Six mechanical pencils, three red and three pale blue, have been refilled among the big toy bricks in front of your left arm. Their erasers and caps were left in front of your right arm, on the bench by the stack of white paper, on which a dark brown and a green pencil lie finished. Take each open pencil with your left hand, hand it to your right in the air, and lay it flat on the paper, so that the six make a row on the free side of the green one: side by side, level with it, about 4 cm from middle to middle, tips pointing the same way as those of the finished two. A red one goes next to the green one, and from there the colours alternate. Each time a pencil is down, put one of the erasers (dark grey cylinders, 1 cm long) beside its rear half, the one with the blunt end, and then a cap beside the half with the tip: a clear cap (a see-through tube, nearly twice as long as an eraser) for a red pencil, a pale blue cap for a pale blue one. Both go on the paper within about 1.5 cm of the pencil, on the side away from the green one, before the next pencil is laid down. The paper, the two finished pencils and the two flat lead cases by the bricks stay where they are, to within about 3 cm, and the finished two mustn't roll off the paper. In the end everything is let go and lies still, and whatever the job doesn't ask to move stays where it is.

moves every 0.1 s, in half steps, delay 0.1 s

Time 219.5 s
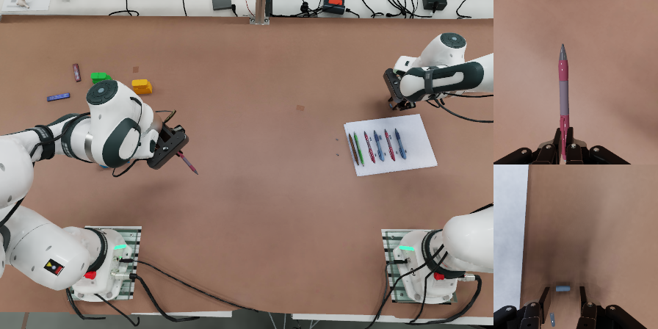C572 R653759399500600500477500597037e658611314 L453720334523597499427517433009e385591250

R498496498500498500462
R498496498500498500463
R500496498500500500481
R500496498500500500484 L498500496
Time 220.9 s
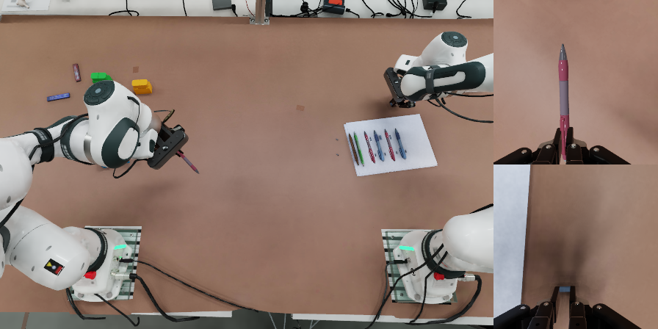C572 R653757400500600501477499597015e658610313 L454720334527596499431518430009e385591250

R509458428498508500490 L564508527486456478491
R509472408498510502490 L570516529482452478491
R507486398498512502490 L574522533478452478491
R505492398500512504490 L576526539474452478491
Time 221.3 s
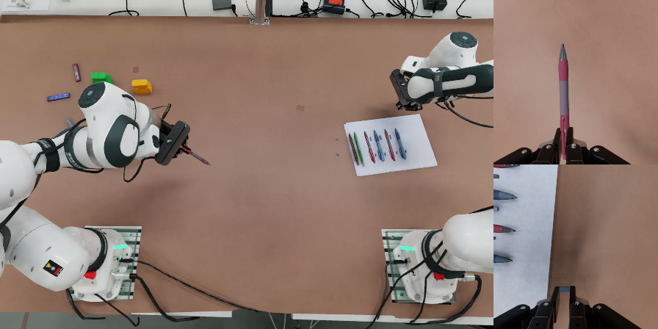C572 R655751391502600500478501598015e657604305 L461718335539592501450522416009e386591251

R503494400500514504490 L576528543472454478491
R503492404502514504490 L576530545470454480491
R503492410502514504490 L574530545470456480491
R503492420502512502490 L570530545470458482491
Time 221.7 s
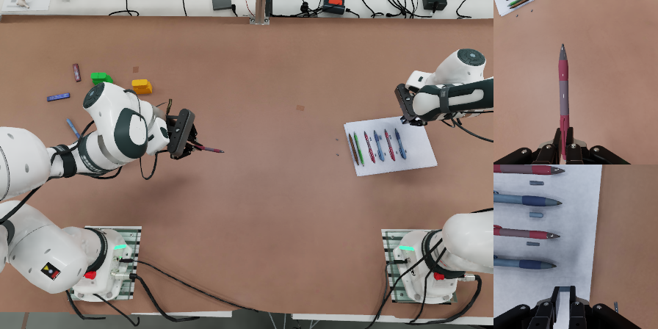C572 R657752376501600499482502598015e656599298 L471718338552585500473516405009e389590259

R500492444502510502490 L552530538478468488491
R498500466502510502490 L548532536478472490491
R496508482504510504490 L544530534478474490491
R496510494504508504490 L538528530482480494491
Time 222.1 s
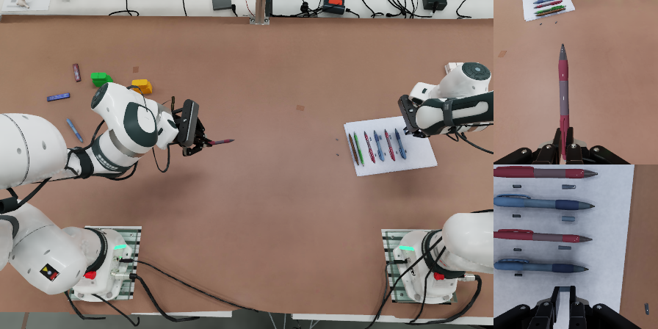C572 R657752366502600498484502599015e656596292 L479718341561579500491507401009e393590265

R496514500502506504490 L536528526482482494491
R496514504502506504490 L534528524482484494491
R494514508502506502490 L530528522484486496491
R494516510502506502490 L528530520484488496491
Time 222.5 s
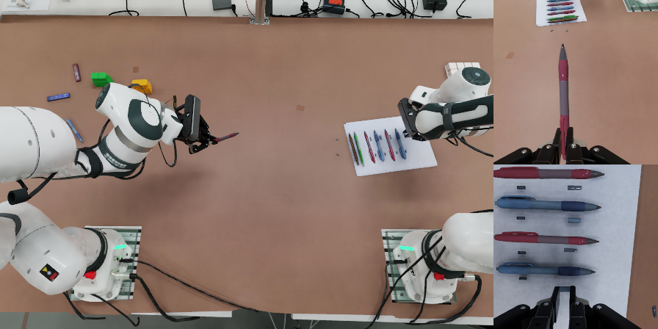C572 R657753365501600499485501599015e656596292 L483718343565576501500501400009e396590268

R494520510500506502490 L526530520484488498491
R494520512 L524530518484488498491
R494522514 L522530518486490500491
R494522514 L516530516488492500491
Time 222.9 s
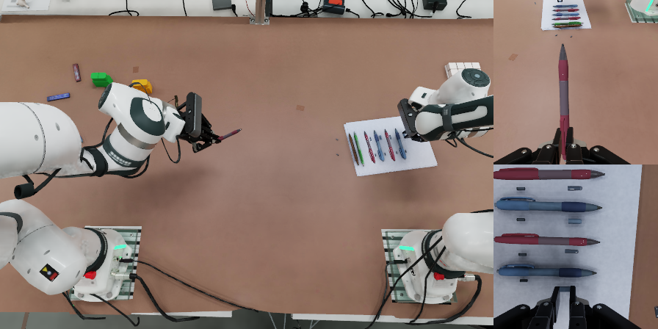C572 R657754364501600499486501599015e656596293 L485718344568574500504497400009e397591270

R496520516 L514530516490494502491
R496518516 L510530514492496504491
R496518516 L508530514492496504491
R496516516 L508530512492496504491
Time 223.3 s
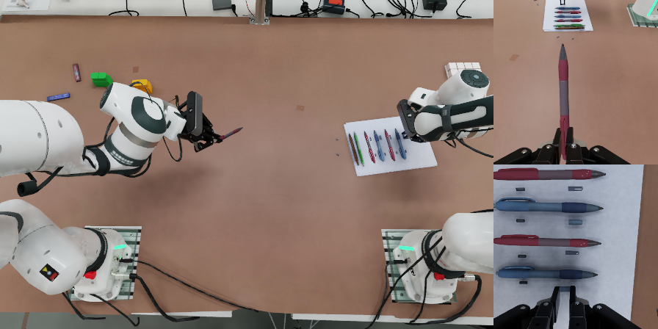C572 R657754364501600499487501599015e656597293 L486718344568573500506495400009e398591271

R496518516 L508530512492496504491
R498516516 L508528510494498504491
R500514514 L506526508
R500510514 L502518504
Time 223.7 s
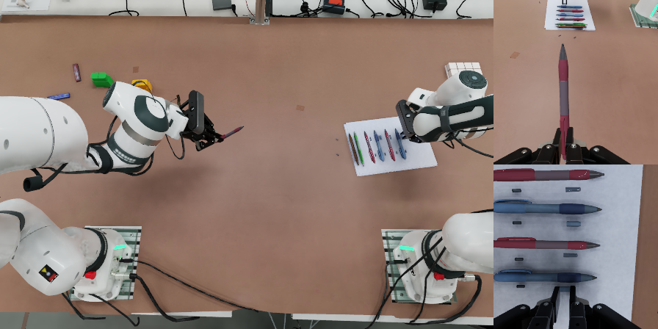C572 R656756364500600499487501599015e656597295 L487720345568573500507493400009e399592273

R502506514 L500508502
R502506512 L498500498
R502506512 L496494496
R500506510 L494492496
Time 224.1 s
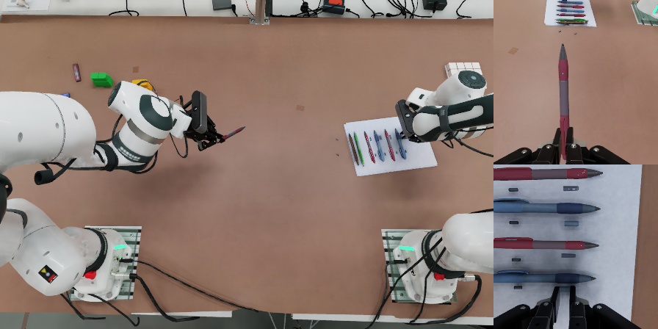C572 R656757365500600499488501599015e656598296 L488723346567574499507492401009e402592276

R500504506 L494492496
R500504504 L494492496
L494492496
L494492496
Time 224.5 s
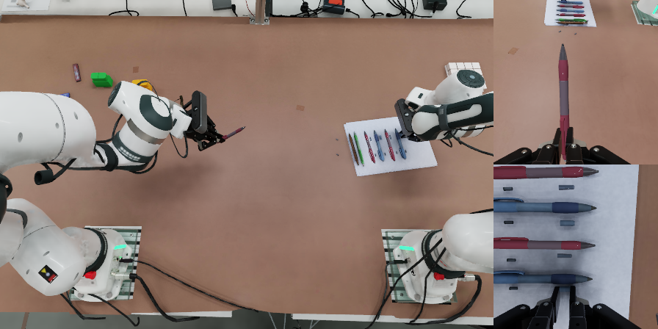C572 R656757366500600499488501599015e656599297 L488723346567574499507492401009e402592276

L494492496
L494494496
L494498494
L494502494
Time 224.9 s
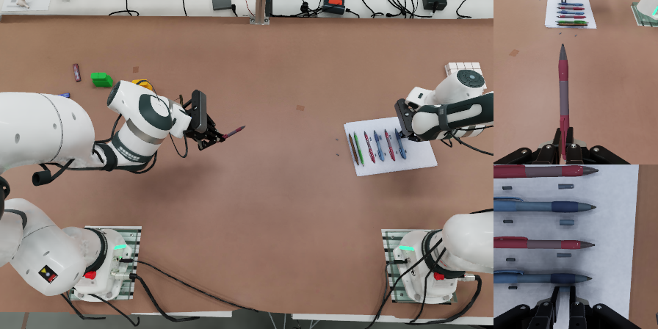C572 R656757366500600499488501599015e656599297 L488722346568574499507492401009e401592275

L494502496
L496502498
hold
hold
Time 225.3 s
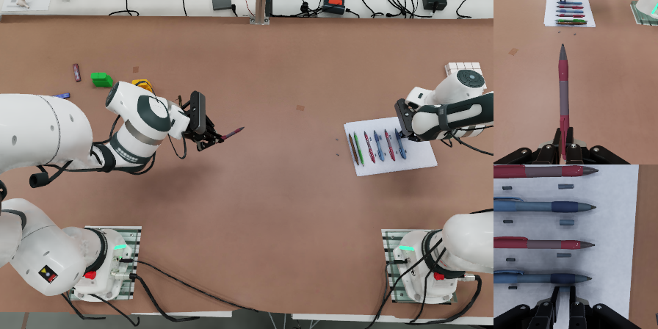C572 R656757366500600499488501599015e656599297 L487722346567574499507492401009e400592275

hold
R500498500500500500514
R500498500500500500507
R500498500500500500507
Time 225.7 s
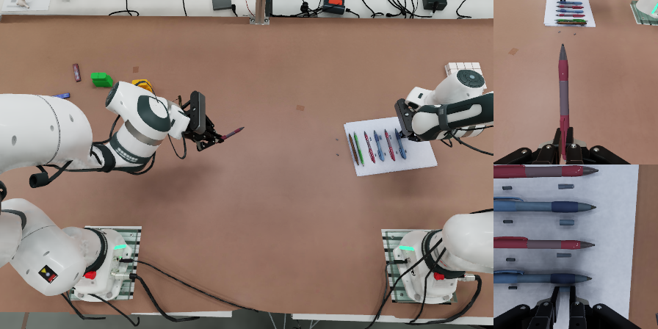C572 R656757366500600499488501599019e656599297 L487722346567574499507492401009e400592275

hold
hold
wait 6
R494478500 L512502506494494496491
R488458500 L524504510488488492491
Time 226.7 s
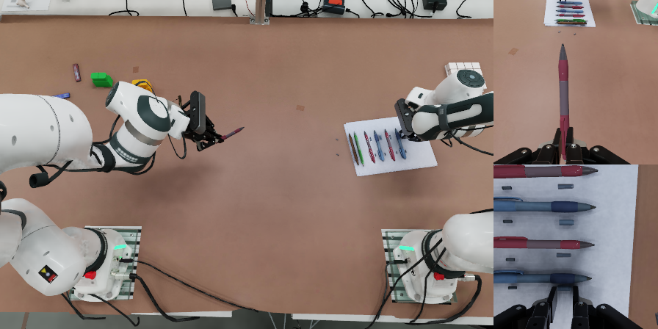C572 R656757366500600499488501599022e656598297 L487722346567574499507492401009e400592275

R466440500500516500518 L542504516478478484491
R444424498500530502518 L560506522470472476491
R420422495500540502517 L570512529464468474491
R408428493500544502500 L574518535462468472491
